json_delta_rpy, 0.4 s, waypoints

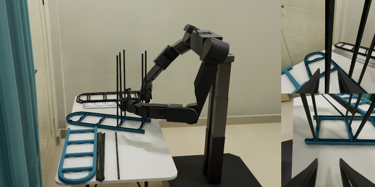R 338 -266 86, 30 84 -44, 94 -34 0, 40. L 507 -36 207, 63 -78 1, -78 -63 1, 32. Camera 560 1785 917, -10 -93 -34, -99 10 0

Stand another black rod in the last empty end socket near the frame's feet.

{"right": {"position": {"x": 0.2, "y": 0.2, "z": -0.1}, "rotation": {"roll": 0.1, "pitch": 0.3, "yaw": 0.0}}, "left": {"position": {"x": -25.8, "y": 42.9, "z": 0.0}, "rotation": {"roll": -0.9, "pitch": -0.8, "yaw": -0.3}}}
